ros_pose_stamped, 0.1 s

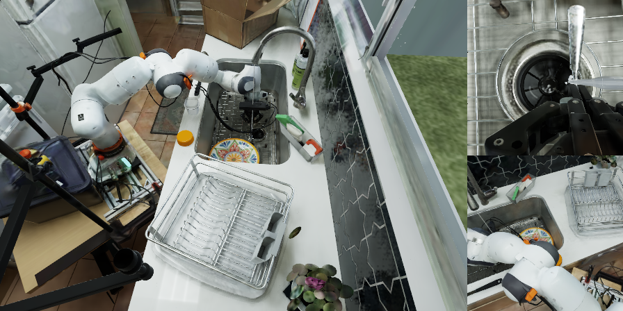R 236 665 -206, 30 -23 -93, -74 -67 -7, 5. Camera 889 0 849, -44 36 -82, 64 77 -1
pose: {position: {x: 0.2360, y: 0.6652, z: -0.2059}, orientation: {x: 0.894, y: -0.405, z: 0.186, w: 0.046}}
gripper: {position: 0.0050}

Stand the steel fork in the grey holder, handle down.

pose: {position: {x: 0.2362, y: 0.6645, z: -0.1896}, orientation: {x: 0.893, y: -0.406, z: 0.187, w: 0.045}}
gripper: {position: 0.0002}
